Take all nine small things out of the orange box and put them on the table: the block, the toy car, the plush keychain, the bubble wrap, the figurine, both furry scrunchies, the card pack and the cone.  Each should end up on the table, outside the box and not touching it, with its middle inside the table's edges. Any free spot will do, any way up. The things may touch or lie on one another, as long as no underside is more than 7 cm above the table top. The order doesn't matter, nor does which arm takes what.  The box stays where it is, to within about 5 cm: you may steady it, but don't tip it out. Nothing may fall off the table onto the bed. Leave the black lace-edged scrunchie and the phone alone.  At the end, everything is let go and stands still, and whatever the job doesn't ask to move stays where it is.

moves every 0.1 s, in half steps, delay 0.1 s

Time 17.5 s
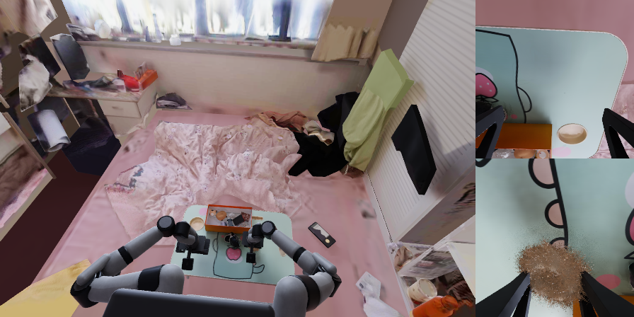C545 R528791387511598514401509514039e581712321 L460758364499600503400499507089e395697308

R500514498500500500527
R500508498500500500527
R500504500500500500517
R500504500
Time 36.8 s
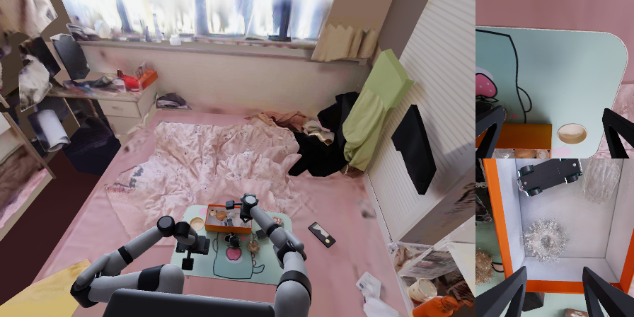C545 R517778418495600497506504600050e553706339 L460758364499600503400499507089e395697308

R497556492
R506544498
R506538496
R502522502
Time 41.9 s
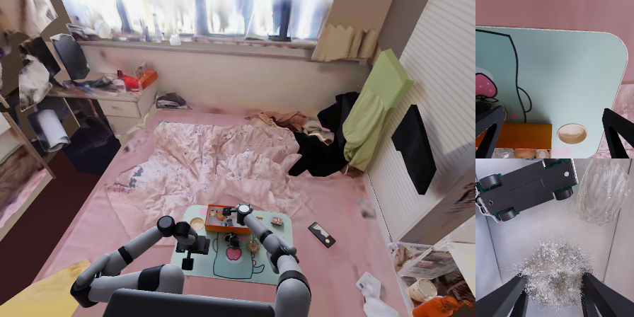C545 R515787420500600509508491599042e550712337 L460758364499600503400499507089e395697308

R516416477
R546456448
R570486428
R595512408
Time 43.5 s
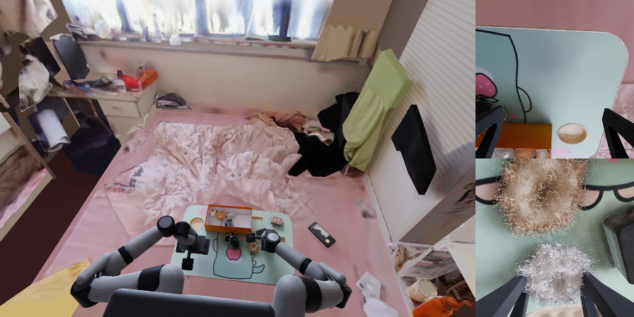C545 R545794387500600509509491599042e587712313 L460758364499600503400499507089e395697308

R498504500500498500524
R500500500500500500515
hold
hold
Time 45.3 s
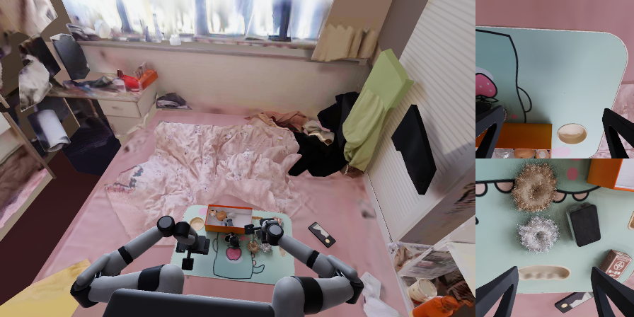C545 R541769391500599517493483598064e591700314 L460758364499600503400499507089e395697308

R420484575516454495494
R410492584518448495500
R405494588520446494500
R403490592522446496500
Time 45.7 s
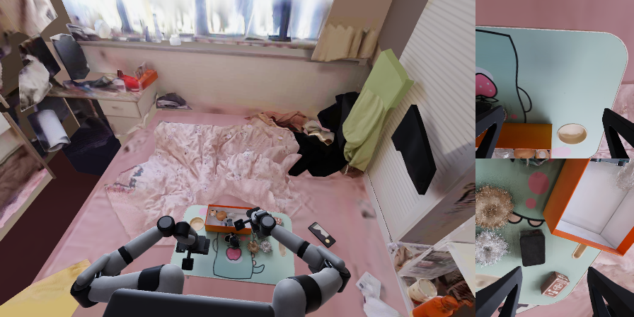C545 R526767405496596526460475588058e583701322 L460758364499600503400499507089e395697308

R405490594520450496500e424520554
R407488594518456497500e414516555
R419502569512468499500
R432514548508476499500
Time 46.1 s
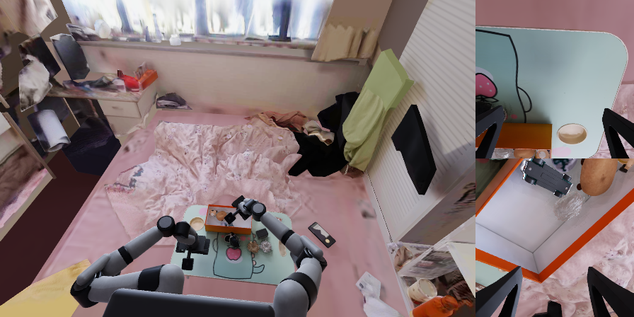C545 R509767424489593536433467566058e568705333 L460758364499600503400499507089e395697308

R458520529506486500500
R477522516504494500500
R486518505
R496516502
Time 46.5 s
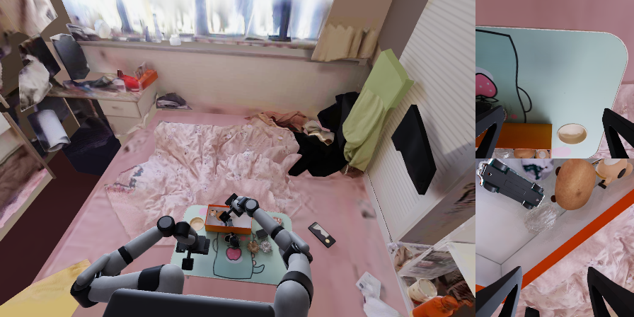C545 R502771430487592538427465559058e559706337 L460758364499600503400499507089e395697308

R498510500
hold
hold
hold
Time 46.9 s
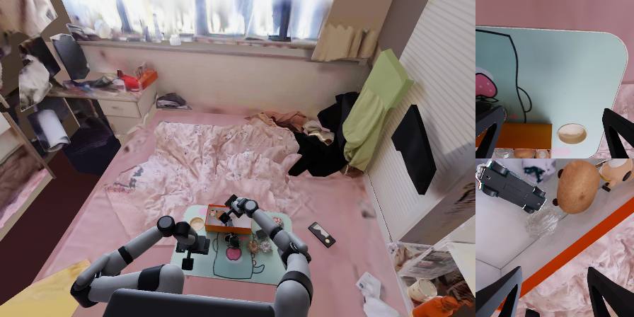C545 R502773430487592538427465559058e557707337 L460758364499600503400499507089e395697308

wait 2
R490522499
R480544498502502500500
R479562494
R490566495
R498556498
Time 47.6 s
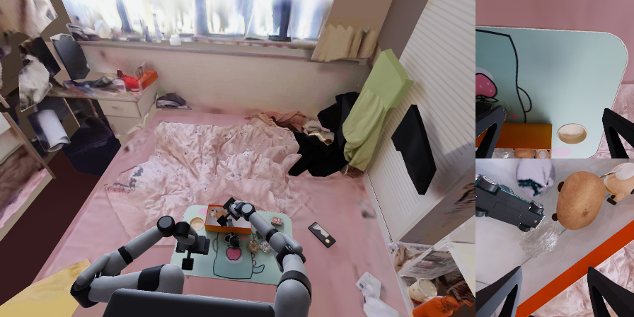C545 R499781430487591539427464558058e553710337 L460758364499600503400499507089e395697308

R496544498
R492528501
R492522501
R496518500
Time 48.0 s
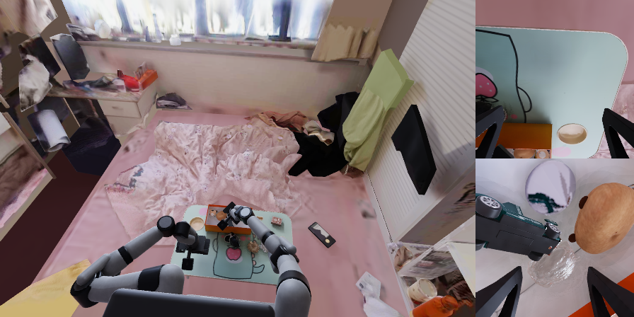C545 R499790430487591539427464559058e548712338 L460758364499600503400499507089e395697308

R500518498
R500510498500500500495
R498502498500500500495
R498498500502500500490
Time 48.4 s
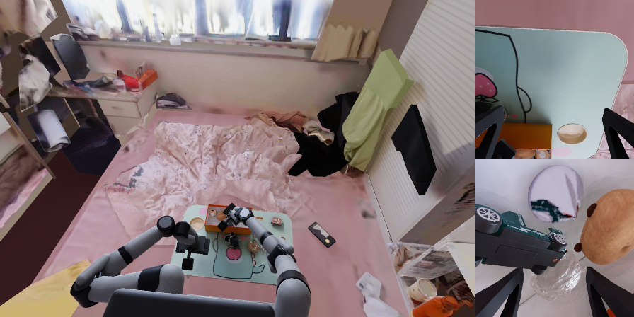C545 R499793430487591539427464559054e546712338 L460758364499600503400499507089e395697308

R498500500500500500490
R498500500500498502490
R498498500500500500490
R502500500500500500490
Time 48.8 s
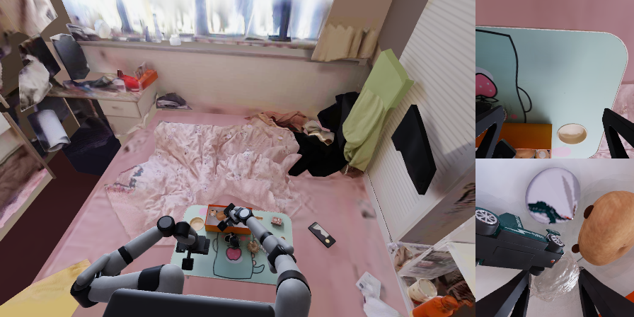C545 R498792430486591539427464558040e546712338 L460758364499600503400499507089e395697308

R502500498500500500490
R502502498500500500495
R498498500500500500495
R500500500500500500495
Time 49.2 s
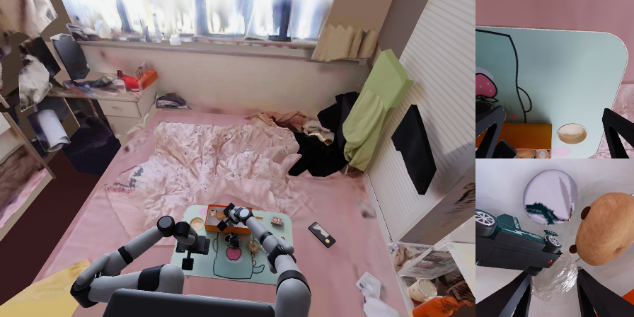C545 R498792430486591539427463558039e546712338 L460758364499600503400499507089e395697308

R500500498500500500505
hold
hold
hold
hold
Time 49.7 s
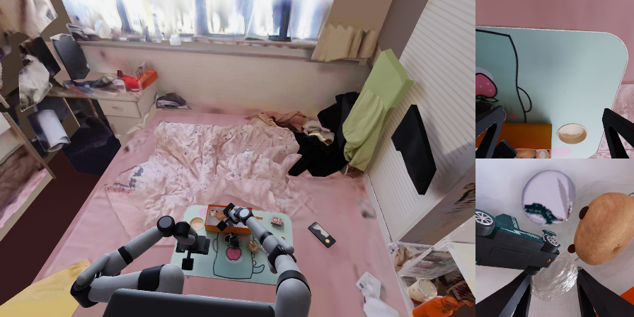C545 R498792430486591540427463558039e547712338 L460758364499600503400499507089e395697308

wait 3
R500484498
R498466496
R503438490
R509420483
R519422466
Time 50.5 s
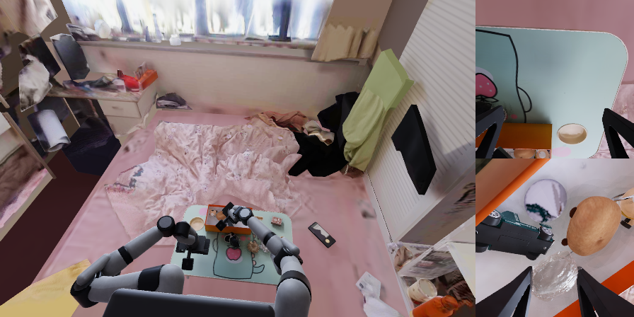C545 R497784427485591539427464558039e554712336 L460758364499600503400499507089e395697308

R528438448
R538466419
R546486400
R549500384e591498434
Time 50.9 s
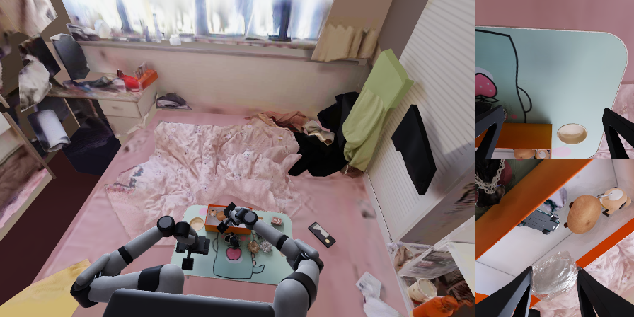C545 R500771414485590541427462557039e570708330 L460758364499600503400499507089e395697308

R550508378e584496427
R546516376
R547518382
R537526413
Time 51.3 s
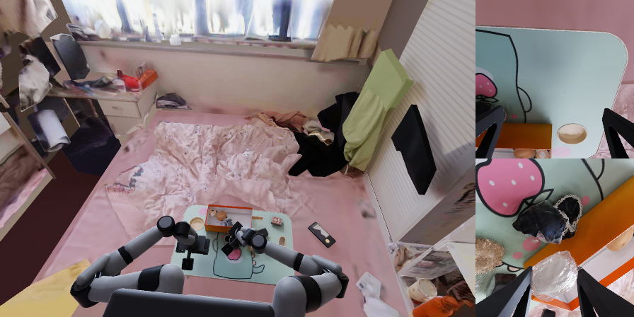C545 R507773388485591539427464558039e586706317 L460758364499600503400499507089e395697308

R531542433
R522560454
R509568467
R507558491
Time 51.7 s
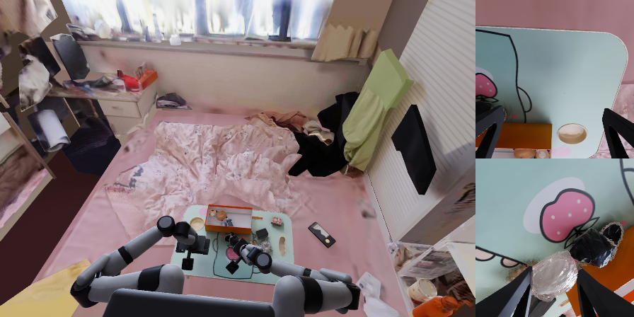C545 R512782374486591539427464558039e591706309 L460758364499600503400499507089e395697308

R504548502
R495530506
R495522506e494522495
R498512504502498502523e498516494
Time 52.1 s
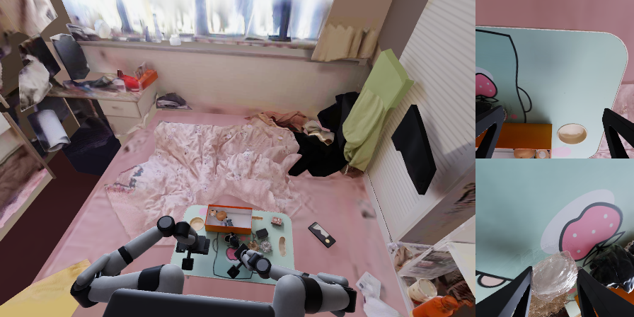C545 R513791373487591539428464559039e590710308 L460758364499600503400499507089e395697308

R500506504502500500523
R503500508502500500514
R503498508
R503500508
